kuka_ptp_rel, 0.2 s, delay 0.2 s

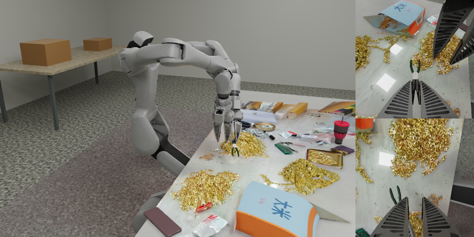R joints 30 -40 -120 -115 -115 53 -35, 187 -77 170, -1 17 -99, -100 0 1, 33. L joints -8 56 108 -115 -75 39 -14, 229 9 135, 15 -56 -82, -94 -34 6, 17. Base. Camera 485 -1616 849, -31 89 -34, 94 33 0

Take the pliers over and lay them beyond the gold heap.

R: PTP_REL {A1 1.00, A2 -1.28, A3 -0.91, A4 -0.17, A5 -0.09, A6 1.17, A7 -0.77}
R: GRIP(34.7)
L: PTP_REL {A1 3.37, A2 -2.33, A3 -4.72, A4 1.51, A5 -11.61, A6 2.39, A7 16.43}
L: GRIP(10.5)
